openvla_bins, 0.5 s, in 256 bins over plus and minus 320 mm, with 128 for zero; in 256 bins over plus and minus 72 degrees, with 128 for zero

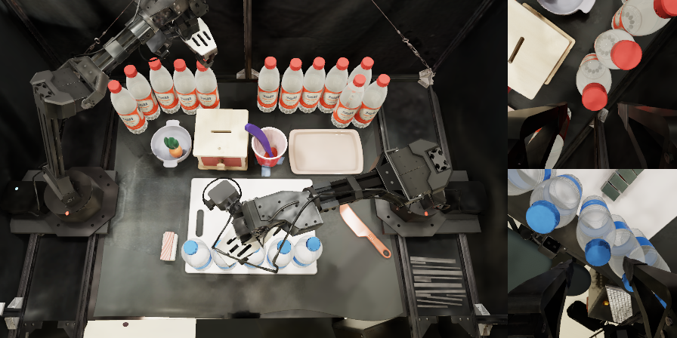R -1 159 770, -2 37 93, 75 -61 26, 52. L -136 -291 940, -1 36 93, -58 -76 29, 51. Camera 1020, 1 -37 -93

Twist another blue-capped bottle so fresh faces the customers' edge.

128 131 135 129 128 128 139 128 128 128 128 128 128 210
